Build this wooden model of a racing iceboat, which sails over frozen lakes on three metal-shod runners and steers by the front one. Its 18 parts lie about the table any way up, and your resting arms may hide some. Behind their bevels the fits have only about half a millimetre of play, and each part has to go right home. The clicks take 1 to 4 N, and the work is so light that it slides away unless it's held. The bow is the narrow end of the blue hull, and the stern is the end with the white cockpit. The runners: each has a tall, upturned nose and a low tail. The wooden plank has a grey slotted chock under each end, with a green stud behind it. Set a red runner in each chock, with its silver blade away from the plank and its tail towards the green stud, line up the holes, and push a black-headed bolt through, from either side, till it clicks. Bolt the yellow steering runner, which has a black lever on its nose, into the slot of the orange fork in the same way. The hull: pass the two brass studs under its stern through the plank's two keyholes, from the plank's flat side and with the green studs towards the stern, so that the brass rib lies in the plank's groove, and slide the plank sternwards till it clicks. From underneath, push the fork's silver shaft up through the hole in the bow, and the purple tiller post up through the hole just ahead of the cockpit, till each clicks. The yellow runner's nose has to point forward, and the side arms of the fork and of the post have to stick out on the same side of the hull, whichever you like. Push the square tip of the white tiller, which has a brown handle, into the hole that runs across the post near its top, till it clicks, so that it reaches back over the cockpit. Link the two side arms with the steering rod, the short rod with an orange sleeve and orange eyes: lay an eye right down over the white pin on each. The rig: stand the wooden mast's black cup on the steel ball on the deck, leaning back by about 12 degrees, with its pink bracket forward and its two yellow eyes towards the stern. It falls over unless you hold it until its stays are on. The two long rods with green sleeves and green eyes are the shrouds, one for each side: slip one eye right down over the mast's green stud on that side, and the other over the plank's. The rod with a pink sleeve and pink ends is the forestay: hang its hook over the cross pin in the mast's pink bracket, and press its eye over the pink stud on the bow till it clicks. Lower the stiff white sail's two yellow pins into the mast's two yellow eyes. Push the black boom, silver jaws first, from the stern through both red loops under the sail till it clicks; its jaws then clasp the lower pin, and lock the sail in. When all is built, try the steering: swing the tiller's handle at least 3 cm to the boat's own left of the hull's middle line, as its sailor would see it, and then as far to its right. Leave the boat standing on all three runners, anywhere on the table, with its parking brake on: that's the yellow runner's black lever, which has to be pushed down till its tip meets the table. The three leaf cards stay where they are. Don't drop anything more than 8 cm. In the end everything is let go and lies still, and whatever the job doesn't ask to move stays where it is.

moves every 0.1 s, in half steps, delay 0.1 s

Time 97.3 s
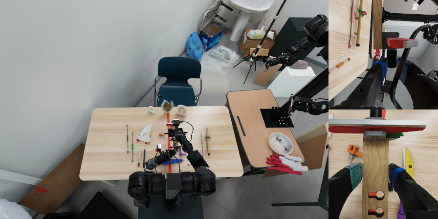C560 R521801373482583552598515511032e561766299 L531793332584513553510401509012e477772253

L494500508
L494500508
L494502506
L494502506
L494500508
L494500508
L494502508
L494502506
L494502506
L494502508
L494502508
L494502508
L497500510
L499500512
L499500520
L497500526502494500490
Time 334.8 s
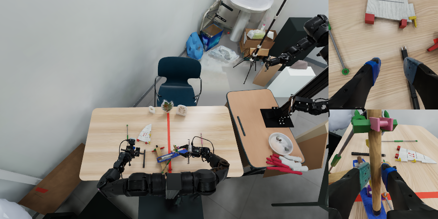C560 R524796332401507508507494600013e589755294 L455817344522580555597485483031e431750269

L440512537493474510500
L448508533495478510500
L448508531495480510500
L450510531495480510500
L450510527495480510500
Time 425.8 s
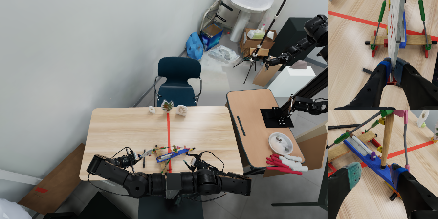C560 R538793320422535552547479585037e607734271 L469791320576552539541509409003e426710286

R493486510504502506500 L462498498500486504498e483504437
R495486510504502506500 L474500497500486500498e485514437
R495486512504502506500 L488504495498488496498e489524439
R495486512504504506500 L504508496498494492498e491534445
R493486510504504506500 L520510499499498490498e494542456
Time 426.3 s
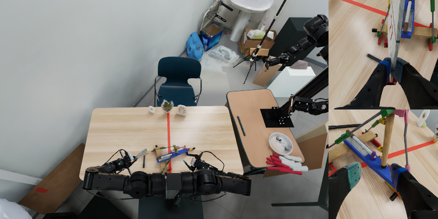C560 R538793320422535552547479586037e607734271 L464792318572552545550505414003e422714272

R495486510504502506500 L532510502499500488498e498546464
R495486512504502506500 L546508504501506488498e501550474
R495486512506504506500 L554508507501510488498e503552486
R495486510506504506500 L559504511503512486498e504550496
R495486510504504506500 L559502511503516488498e506548504
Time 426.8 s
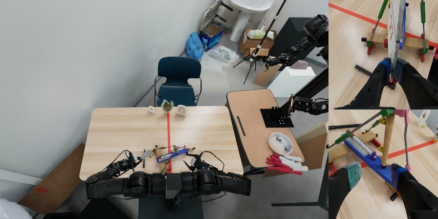C560 R538793320422535552548479585037e607734271 L475795318580545540546498411003e422726266

R493486510504502506500 L555498511504516492498e508542508
R493486510504502506500 L550498509504516494498e507534510
R495486512504502506500 L544498504502516494498e505528512
R495486512504504506500 L534496506502512496498e505520512
R495486510504504506500 L518498505504506500498e504510508
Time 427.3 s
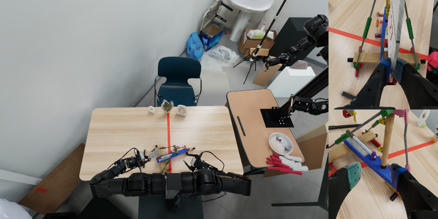C560 R538793320422535552547479586037e607734271 L486795319587539531535497406003e424734267

R493486510504502506500 L508498502e502504502
R495486512504502506500
R495486512506504506500
R495486510504504506500
R495486510504502506500
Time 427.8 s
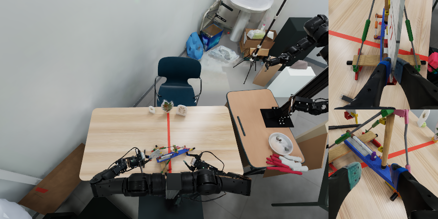C560 R538793320422535552547479586037e607734271 L487795319587539530533498406003e424735268

R495486512504502506500
R495486512504504506500
R495486510504504506500
R495486512504502506500
R495486512504502506500
R495486512506504504500
R495486512506504504500
R495484510504502506500
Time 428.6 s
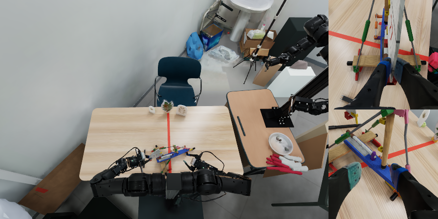C560 R538793320422535552548479585037e606735271 L488795319587539530533498406003e424736268

R495486510504502506500
R493486512504504506500
R489504521502510508500 L518502507
R484524531502516508500 L535504512
R482534537499520510500 L547498517
R482534537499520510500 L545496520
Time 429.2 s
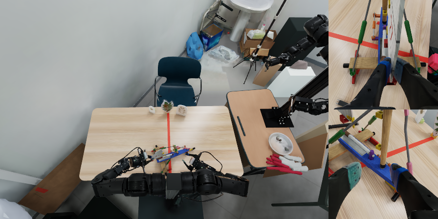C560 R536799323425534557554482582037e604741270 L493796320587541529532498405003e426739269

R484532539500520508500 L545496520
R484528535500518508500 L541498518
R488514529502514508500 L527496513
R484502529504508506500 L519496511
R480496531504504504500 L519498511
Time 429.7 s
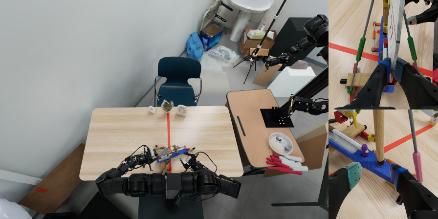C560 R534808328431535563563485576037e598751269 L502796323587540529532498405003e428745271

R478492531506504506500 L522496509e505506518
R485490521506502506500 L512496507e501498516
R487490519504502506500 L504500502
R487490521504502504500
R483490523504504506500
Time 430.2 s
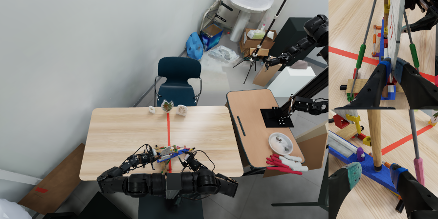C560 R531809332431535564563485576037e596754271 L505796325587540529532499405003e429746273

R483490521506504506500
R483492521504502506500
R487490519504502504500
R491486516506502504500
R493486512506502506500
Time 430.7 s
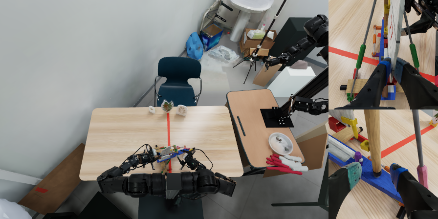C560 R529810333431535564563485576037e594756272 L505796325587540529532499405003e429746273

R493484512504502506500
R493484514504504506500
R493482514506504506500
R495484514506502506500
R493484512504502506500
R493484514504504506500
R493484514506504506500
R493484512506502506500
R493484512504502506500
R495484512504502506500
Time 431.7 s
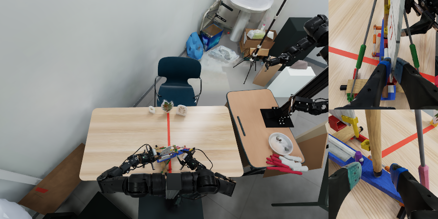C560 R529810333431535564563485576037e594756272 L505796325587540529533499405003e429746273

R495484514504504506500
R489486519506504506500 L502500502
R485488523506504506500 L504502504
R483490525506502506500 L506502504500500498498
R485492523504502504500 L504504502
R489490519504502504500 L502504502
R489486517506502506500 L506500502
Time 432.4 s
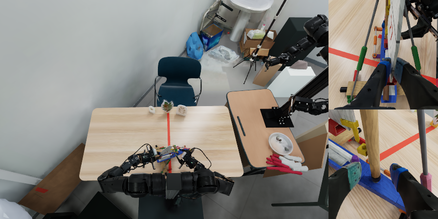C560 R527811336431535564563485576037e592758273 L505796326587539530533498406003e429747274

R487488517504502506500 L508500502
R489486515504502506463 L510498503
R491484514506502506463 L510498503
R493486512506504504478 L506498502
R493486512504504504487 Le498496508
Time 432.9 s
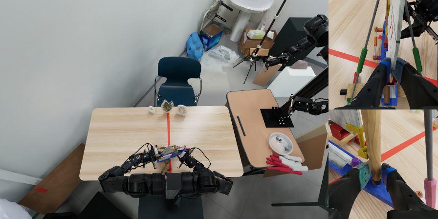C560 R526811337431534564563485576013e591759274 L507796327587539530533498406003e430748274

R493484512504502506487
R495486512504502506487
R495486512504504506490
R495486512504504506490
R495484512504502506490
R493484514504502506490
R493484512504502506490
R495484512504502506490
R495484512504502506490
R493484512504504506490
R493484512504504506490
R495486512504502506490
R495486514504502506490 L502500500
R495484512504504506490 L504500502
R495484512504504506490 L504504502
R495486514504504504490 L502506500
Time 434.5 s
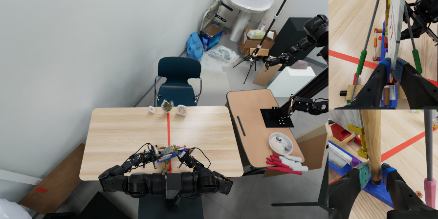C560 R526811337431534564563485576013e591759274 L508796327587539530533498406003e430748275

R495486514504504504490 L502508500
R495486512504502506490 L502510500
R495486512504502506490 L502512500
R495486512504504506490 L502512500
R495486512504504506490 L502514500
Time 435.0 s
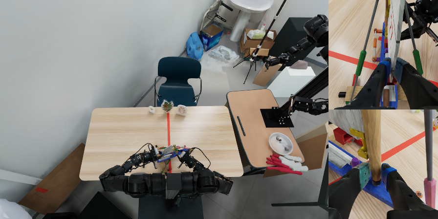C560 R526811337431534564563485576013e591759274 L508797327588538530533498406003e431748276

R495484512504502506490 L504514500
R493484512504502506490 L504512500
R491484512504502506490 L502508500
R493484512504502506490 L500504500
R493484510504502506490
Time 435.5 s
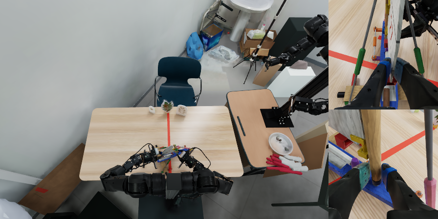C560 R526811337432534564563485576013e591759274 L508799327587538530533498406003e431750276

R493486510504502506490 L500504498
R493486512504502506490 L500504498
R491484512504502506490
R493484512504502506490
R491484510504502506490
R493484510504502506490
R493486512504502506490
R493486512504502504490
R493484512504502506490
R493486510504502506490
R493486510504502506490 L502506500
R493484512504502506490 L502510502
R493484512504502506490 L504512502498500502498
R493484510504502506490 L504512502
R491484510504502506490 L502508500
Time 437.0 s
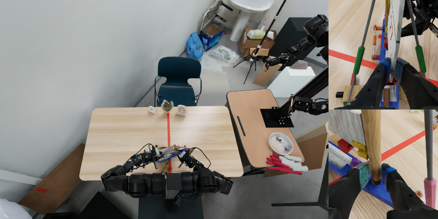C560 R527811337432534565564485575013e591759274 L509800327587538530533498406003e432750276

R491486510504502506490 L502508498
R491486510504502506490 L500504498
R491484510504502506490 L500502498
R489484509504502506490
R491484510504502506490 L498504498
R491484510504502506490 L498504498
R491484512504502506490 L498504498
R491486510504502506490 L496506498
R491486510504502506490 L496506498
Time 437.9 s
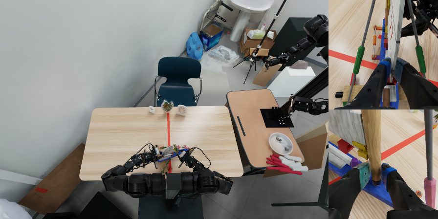C560 R527811337432534565564484575013e591759274 L509800327587538530533498406003e432751276

R491484510504502506490 L498504498
R489484509504502506490
R491484510504502506490 L498504498
R491486510504502506490 L498504500
R491486510504502506490 L498504498
R491484512504502506490 L498504498
R489484509504502506490 L498504498
R491484512504502506514 L500502500
R495482514504504506510 L500500500
R495484516504504506506
R495490514504504506500
R495494514504506508500 L500500500
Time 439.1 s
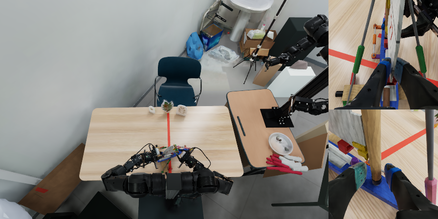C560 R527812337432535565564485575022e591759274 L509801327587540530533498406003e432751276

R497496514504506508500 L502502500
R497490514506504506500 L502504502
R495486514504504506500 L502504500
R493484514504504506478
R493482514506504506478
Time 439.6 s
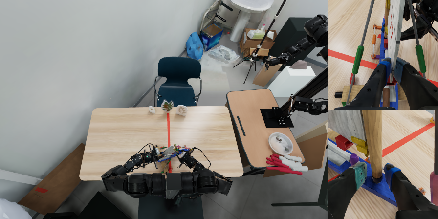C560 R527814338433535566565485574014e590760274 L510801327587539529533497406003e432751277

R493484512506502506487
R493484514504502506487
R493482514504502506487
R491482512504502508490
R493484512504502506490
R493484512504502506490
R493484512504502506490
R493484512504502506490
R493484512504502506490
R493484512504502506490
R493484512504502506490
R493486510504502506490
R494488508504502506490
R494488506504502506490
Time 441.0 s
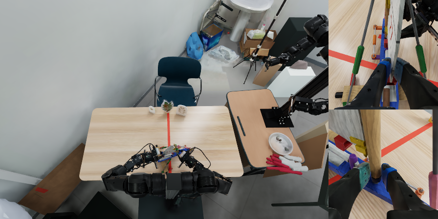C560 R527813338433535566565485574013e590760274 L510801328587539530533498406003e433751277

R494488506504502506490
R494488506
R494490506
R494488506
R494490504
R494490504
